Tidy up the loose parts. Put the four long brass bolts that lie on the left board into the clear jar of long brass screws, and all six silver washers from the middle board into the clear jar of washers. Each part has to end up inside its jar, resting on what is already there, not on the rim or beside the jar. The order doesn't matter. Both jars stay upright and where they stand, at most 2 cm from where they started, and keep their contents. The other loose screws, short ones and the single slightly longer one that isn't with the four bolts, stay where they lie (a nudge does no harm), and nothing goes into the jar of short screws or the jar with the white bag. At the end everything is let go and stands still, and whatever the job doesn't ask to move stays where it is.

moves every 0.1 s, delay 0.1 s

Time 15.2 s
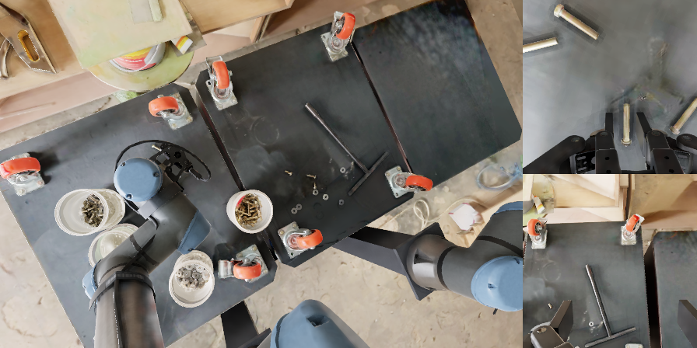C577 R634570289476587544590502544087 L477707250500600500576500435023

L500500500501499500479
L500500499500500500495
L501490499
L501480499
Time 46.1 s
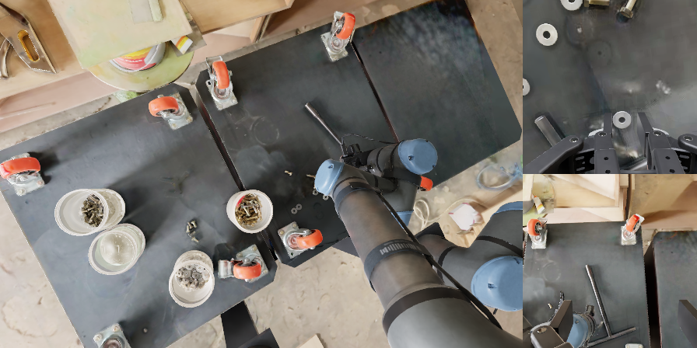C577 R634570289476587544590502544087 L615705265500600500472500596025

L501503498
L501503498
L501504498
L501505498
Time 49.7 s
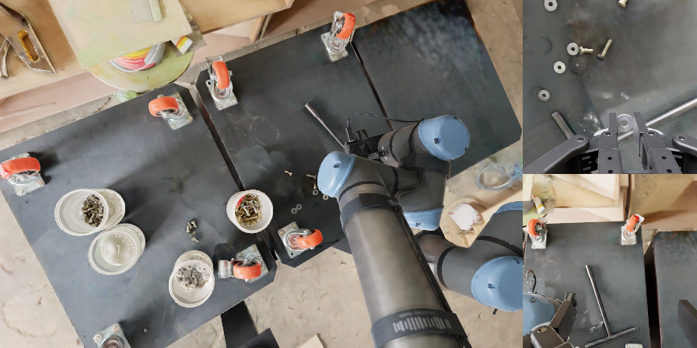C577 R634570289476587544590502544087 L600673269500600500472500596017

L467473513
L486487507
hold
hold
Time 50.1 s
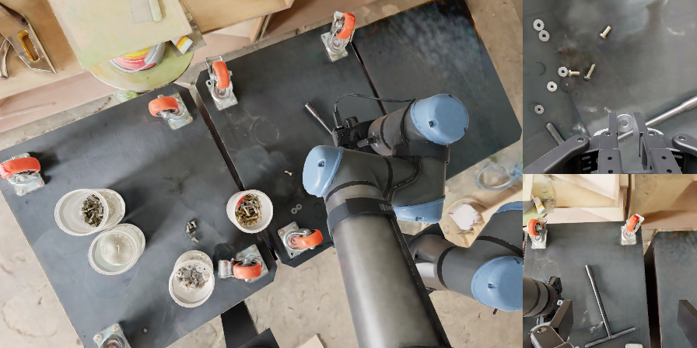C577 R634570289476587544590502544087 L590665273500600500472500596017

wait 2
L494498500
L478496498
L454492494
L431488488
L413485480
L401485469
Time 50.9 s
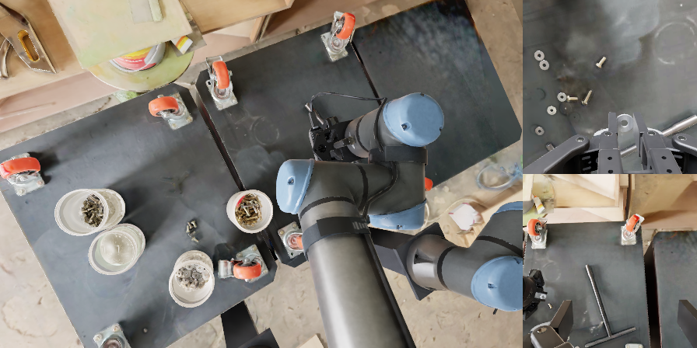C577 R634570289476587544590502544087 L572662270500600500472500596017

L395486456
L396489443
L402492432
L411496423
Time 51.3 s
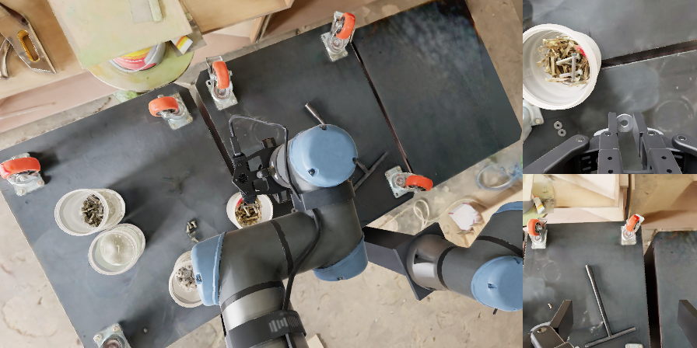C577 R634570289476587544590502544087 L535657253500600500472500596017

L424500418
L438504416
L453509418
L466512423
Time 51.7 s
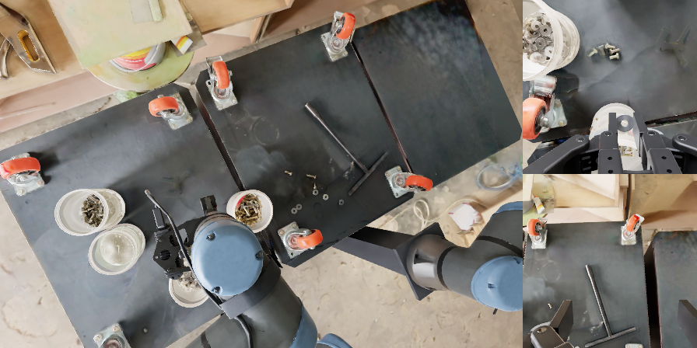C577 R634570289476587544590502544087 L508657224500600500472500596017

L478514432
L487514442
L493514454
L497512466
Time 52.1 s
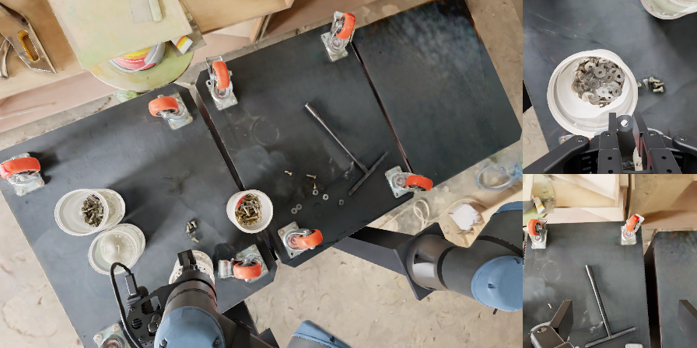C577 R634570289476587544590502544087 L500662200500600500472500596017

L499508480
L500503492
L501501498
hold
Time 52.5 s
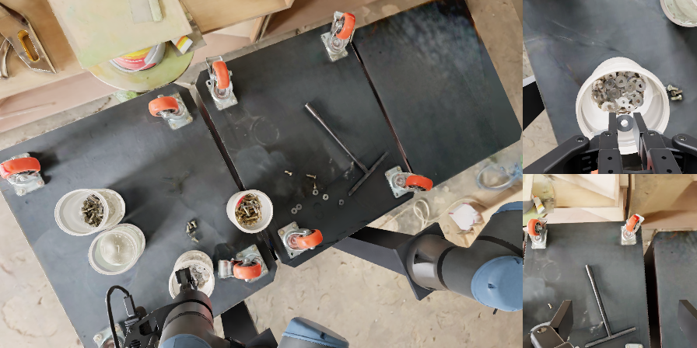C577 R634570289476587544590502544087 L500664193500600500472500596017

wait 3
L500507500
L499512500
L499517500
L499517500
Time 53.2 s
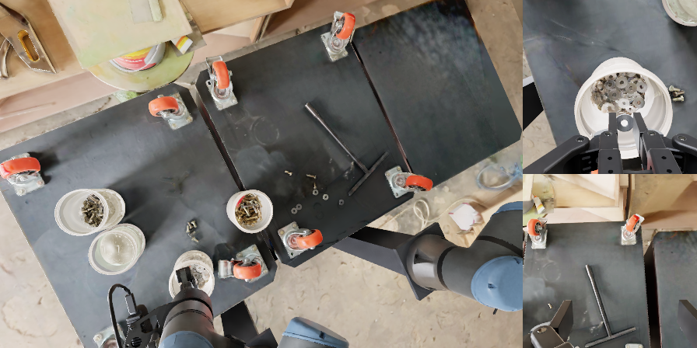C577 R634570289476587544590502544087 L500667193500600500472500596017

L499515500
L499515500
L500515499
L500517499
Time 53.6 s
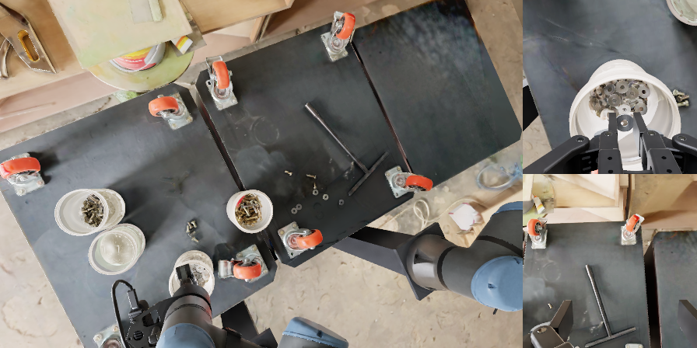C577 R634570289476587544590502544087 L500672193500600500472500596017

L500516500
L500515500
L501509500500500500514
L500503500
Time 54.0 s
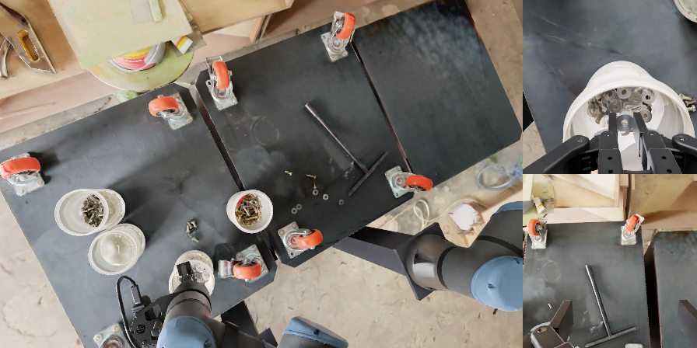C577 R634570289476587544590502544087 L500678193500600500472500596017

hold
L500499500500500500494
L499487500500500500489
L499476500500500500490
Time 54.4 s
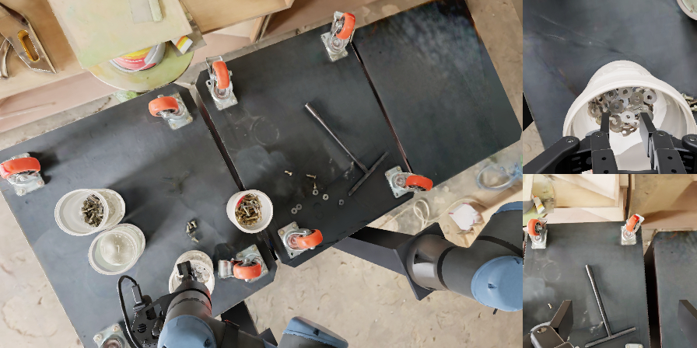C577 R634570289476587544590502544087 L500678192500600500472500596024

L501457502500500500506
L505447503500500500506
L517441508500500501505
L529445512
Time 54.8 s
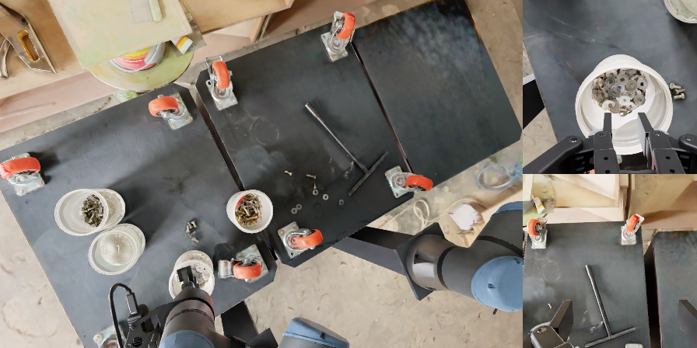C577 R634570289476587544590502544087 L501663193501600500472500596025

L542454517
L547459519
L531477513
L513489506
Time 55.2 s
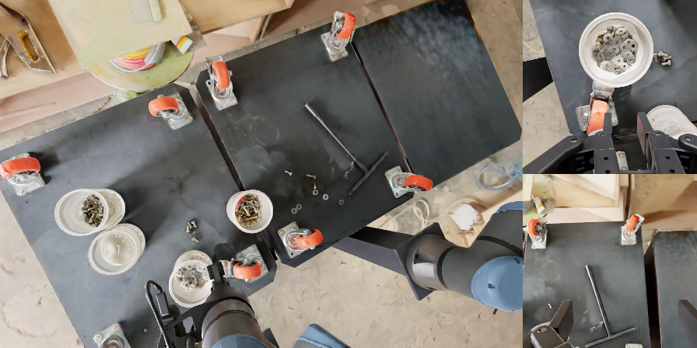C577 R634570289476587544590502544087 L516647199500600500472500596025

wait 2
L500500503
L502501511
L507503523
L514507536
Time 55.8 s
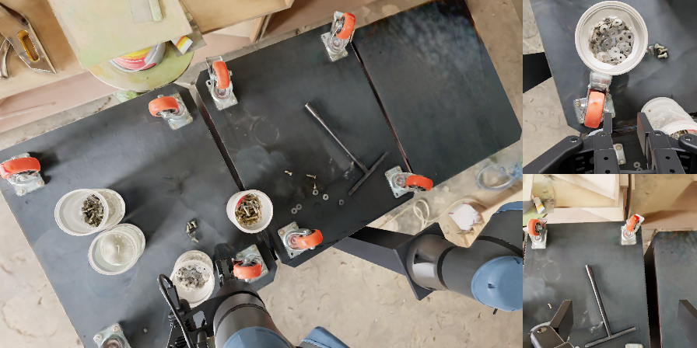C577 R634570289476587544590502544087 L518646202500600500472500596025

L522512548
L533518557
L547526563
L563535564
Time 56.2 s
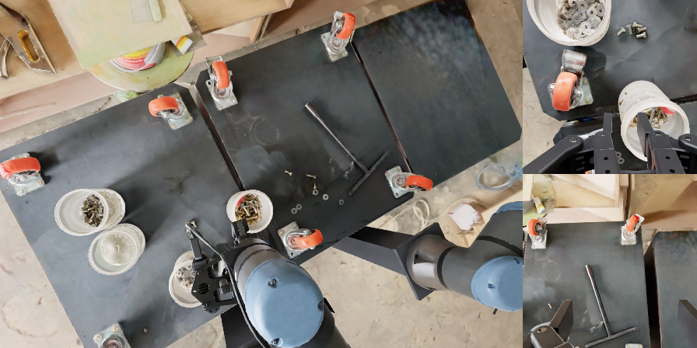C577 R634570289476587544590502544087 L527651219500600500472500596025

L578544561
L592552553
L603559541
L609564526
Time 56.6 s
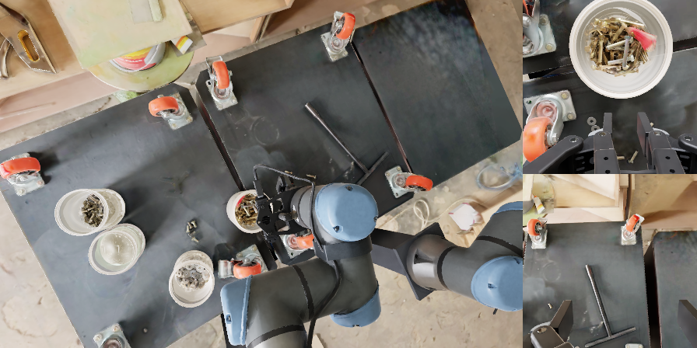C577 R634570289476587544590502544087 L556667241500600500472500596025

L609567511
L603566496
L592561486
L577553480
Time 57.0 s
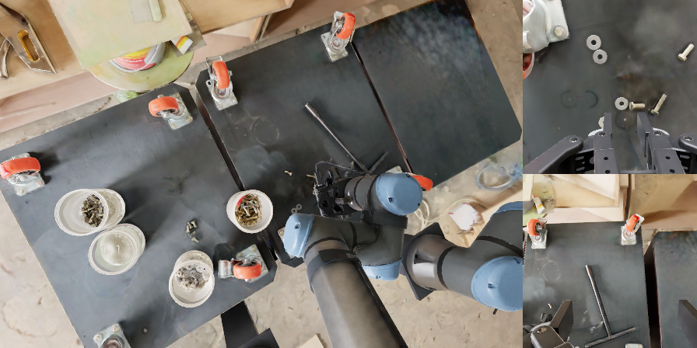C577 R634570289476587544590502544087 L594691244500600500472500596025

L557541481
L535526486
L515511494
L504503499
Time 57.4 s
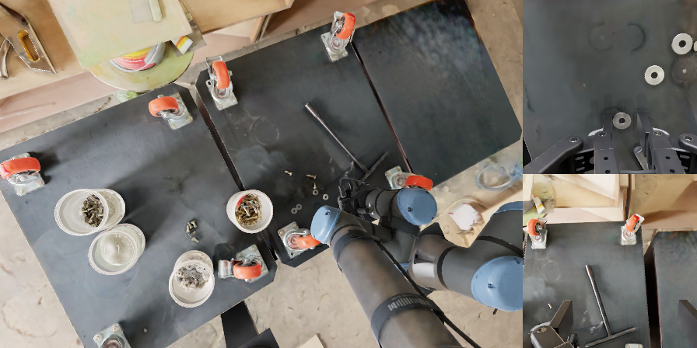C577 R634570289476587544590502544087 L613704238500600500472500596025

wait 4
L500502500
L500504500
L500505500
L500505500
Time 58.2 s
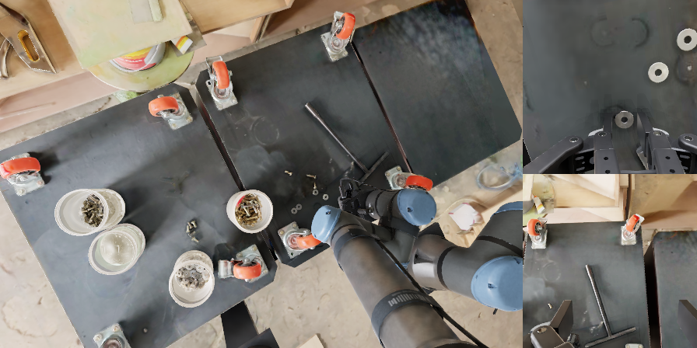C577 R634570289476587544590502544087 L614705238500600500472500596025

L500503500
L500502500
L500501500
hold
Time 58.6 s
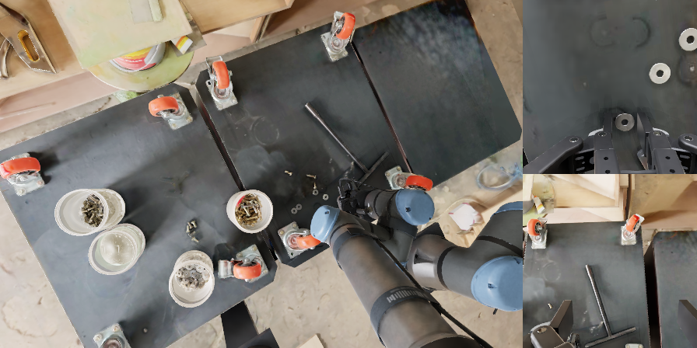C577 R634570289476587544590502544087 L614706238500600500472500596025

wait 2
L500501500500500500490
L500501500500500500490
L500500500500500500491
L500499500
L500489500500500500483
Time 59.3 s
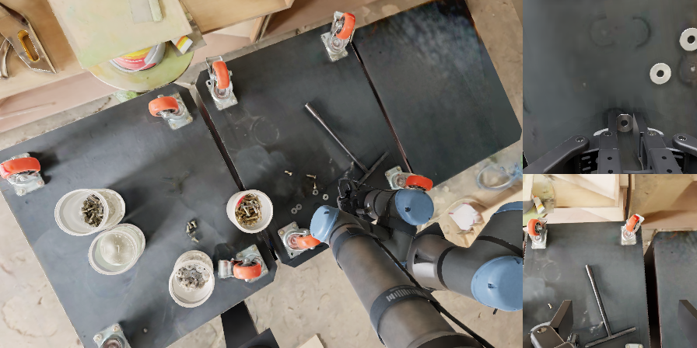C577 R634570289476587544590502544087 L614707238500600500472500596017

L500480500500500500483
L494461499500500500483
L489450496
L477441491
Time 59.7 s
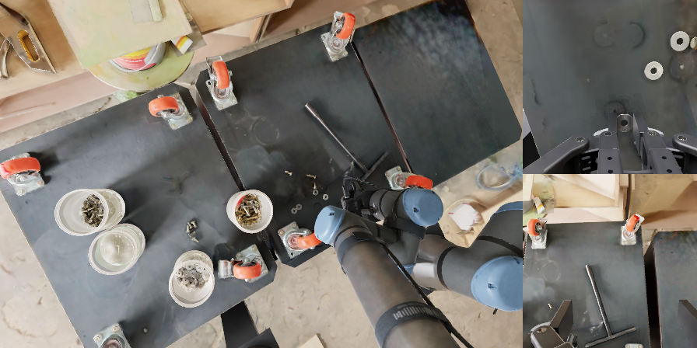C577 R634570289476587544590502544087 L613698238500600500472500596017

L470443487
L460448484
L456453483
L451458481
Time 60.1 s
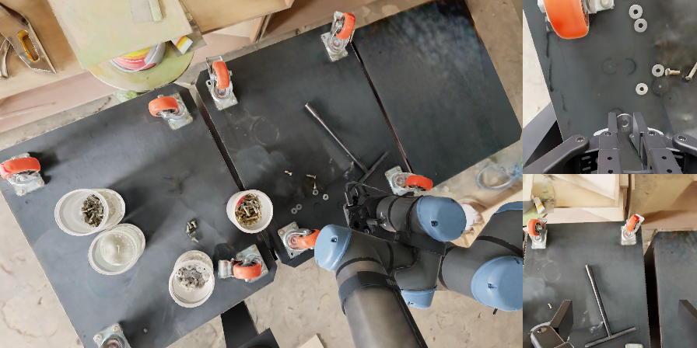C577 R634570289476587544590502544087 L601678234500600500472500596017

L449460480
L448462479
L448463479
L467477486
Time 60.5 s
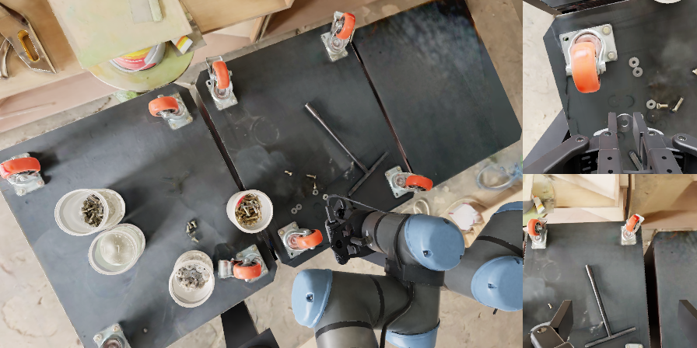C577 R634570289476587544590502544087 L583663226500600500472500596017

L485490494
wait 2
L496500500
L486500501
L470500502
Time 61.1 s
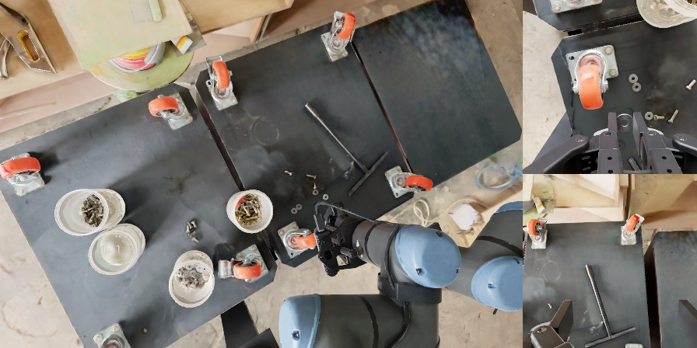C577 R634570289476587544590502544087 L577659224500600500472500596017

L454501502
L441501500
L432502496
L425502490
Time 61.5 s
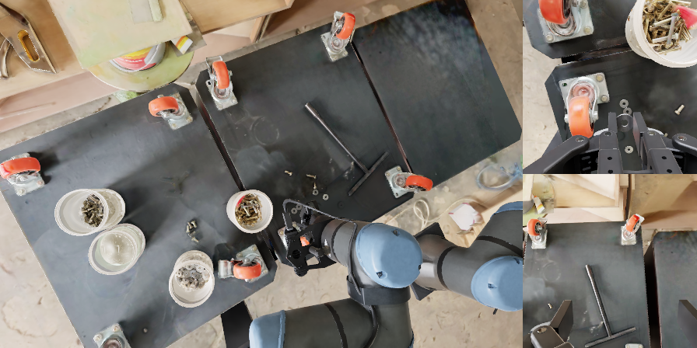C577 R634570289476587544590502544087 L560659225500600500472500596017

L423503483
L423503476
L426504470
L431505464
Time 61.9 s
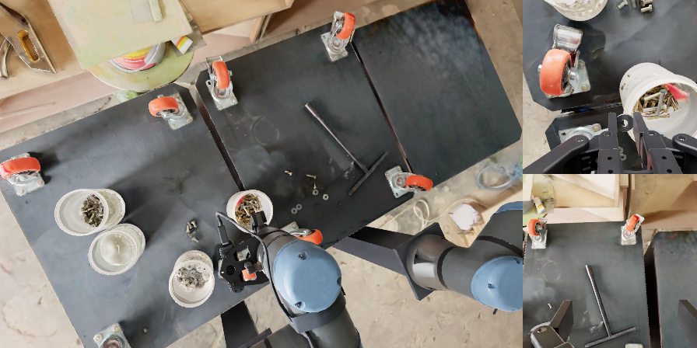C577 R634570289476587544590502544087 L532660218500600500472500596017

L438506461
L447506459
L455506461
L464506463
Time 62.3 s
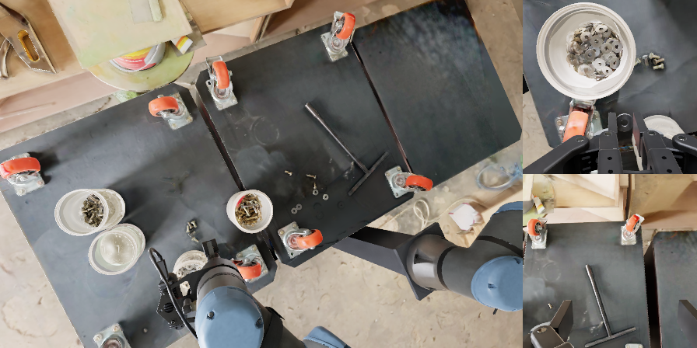C577 R634570289476587544590502544087 L510662204500600500472500596017

L472506469
L481505476
L489503485
L496501493
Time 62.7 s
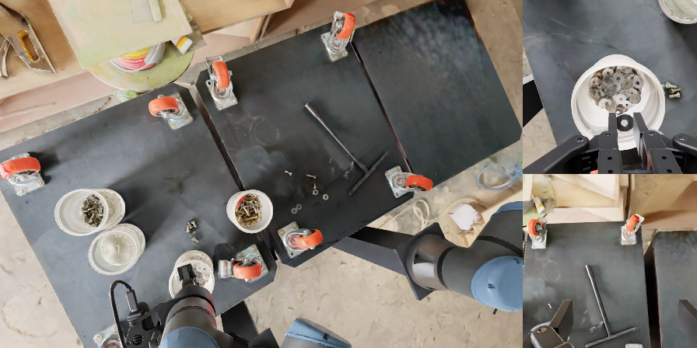C577 R634570289476587544590502544087 L501664194500600500472500596017

L499500498
hold
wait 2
L500506500
L500512500
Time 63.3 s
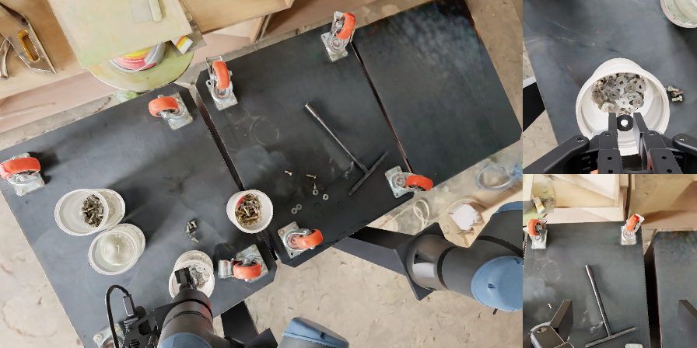C577 R634570289476587544590502544087 L499664193500600500472500596017

L501517500
L501517500
L501515500
L500515500
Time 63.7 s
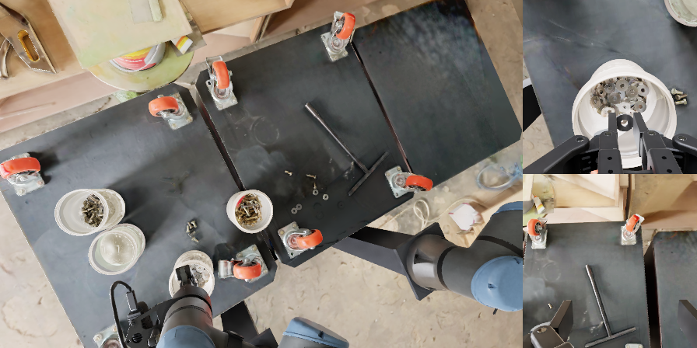C577 R634570289476587544590502544087 L499670193500600500472500596017

L500515500
L500517500
L501517499
L501515499
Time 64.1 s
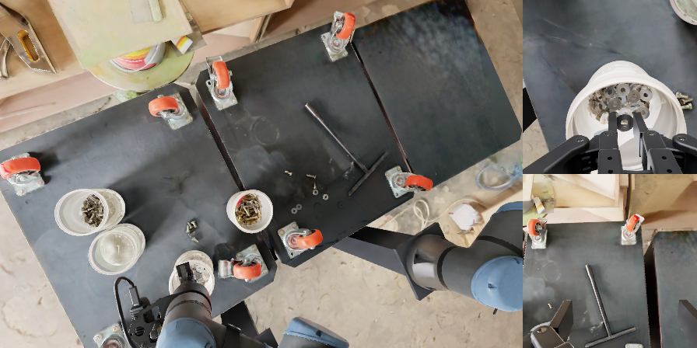C577 R634570289476587544590502544087 L499675193500600500472500596017

L501509500500500500514
L500503500
hold
L500499500500500500494
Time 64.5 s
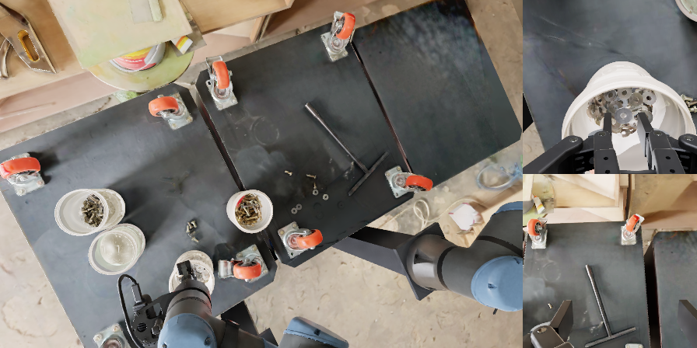C577 R634570289476587544590502544087 L500678193500600500472500596028

L500488500500500499488
L500476500500500500490
L501457502501500500505
L505447503501500501506
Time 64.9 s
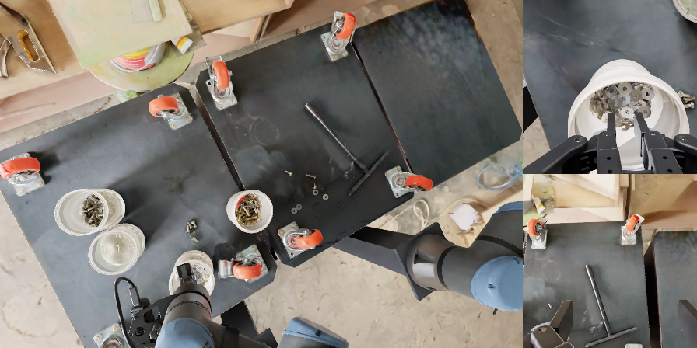C577 R634570289476587544590502544087 L500673192500600500472501596019

L517442510500500500505
L528445515
L540453521
L545458523
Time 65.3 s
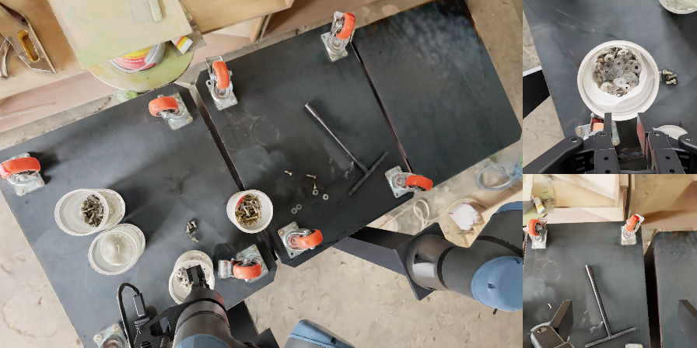C577 R634570289476587544590502544087 L507653196501600499472501596025

L549463524
L549463524
L531476515
L513489507
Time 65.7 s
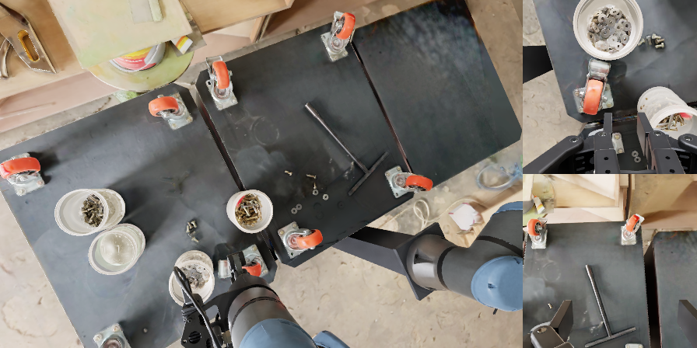C577 R634570289476587544590502544087 L524640204500600499472501596025

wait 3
L500501503
L502503511
L506507522
L512512534
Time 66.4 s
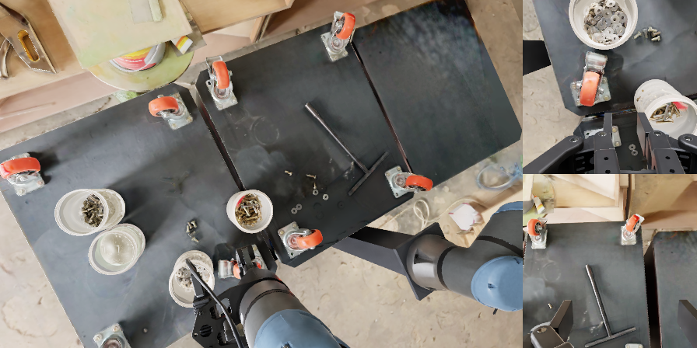C577 R634570289476587544590502544087 L526639208500600499472501596025

L519519543
L528527550
L539535554
L550544555
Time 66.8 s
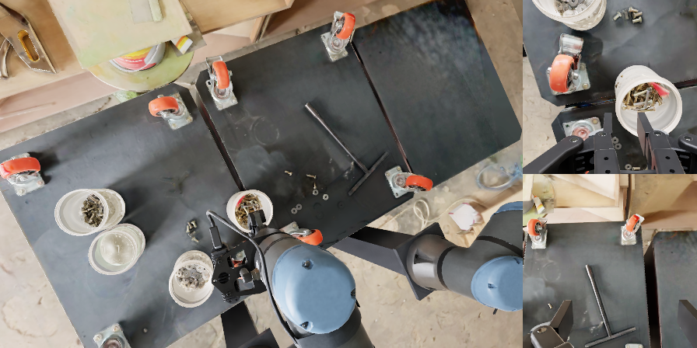C577 R634570289476587544590502544087 L533647223500600500472501596025

L562552552
L572559546
L580564536
L583568525
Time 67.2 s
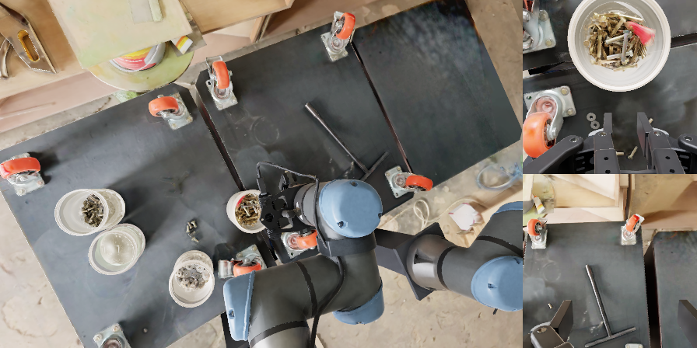C577 R634570289476587544590502544087 L556666242500600500472500596025

L583569513
L579567502
L570561494
L558552489
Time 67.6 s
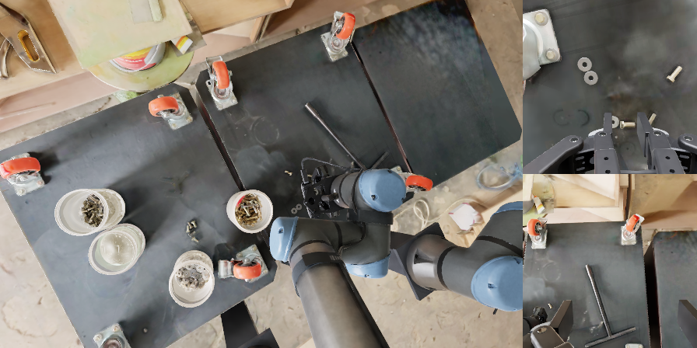C577 R634570289476587544590502544087 L585691246500600500472501596025

L543540489
L527525491
L512511496
L503502499
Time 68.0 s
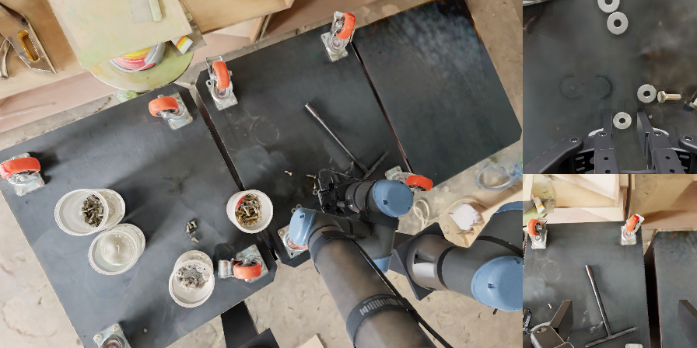C577 R634570289476587544590502544087 L600704243500600499472501596025

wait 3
L500502500
L500505500
L500506500
L500505500
